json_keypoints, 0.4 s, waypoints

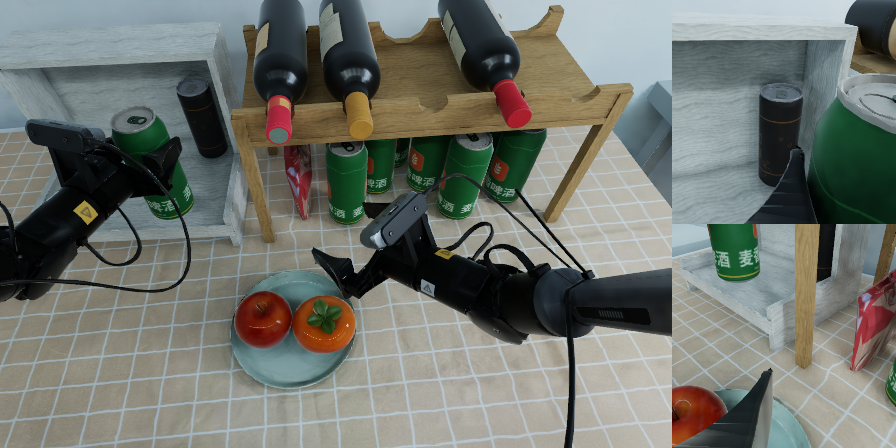R 354 -72 137, 70 66 -27, 68 -73 -2, 98. L 476 179 219, 90 -41 -12, -41 -91 5, 65. Camera 13 -37 595, 62 -4 -79, -10 -99 -3
{"right": {"points": [270.2, -150.9, 170.1, 314.3, -28.7, 138.3, 394.6, -115.4, 136.3]}, "left": {"points": [367.1, 228.5, 233.3, 458.3, 140.6, 221.1, 492.9, 218.1, 217.1]}}

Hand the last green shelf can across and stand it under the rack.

{"right": {"points": [273.9, -96.3, 200.6, 285.1, 33.5, 169.5, 385.9, -30.2, 168.5]}, "left": {"points": [289.0, 151.5, 267.7, 348.2, 41.6, 260.9, 398.2, 91.1, 259.7]}}
